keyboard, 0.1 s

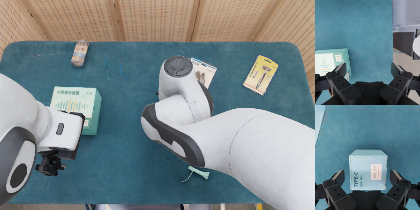R 56 769 273, 1 100 0, -5 0 -100, 85. L -228 567 103, 0 100 -3, -10 -3 -99, 85. Camera 859, 1 93 37, 100 -1 0

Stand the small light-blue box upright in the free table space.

R> f3
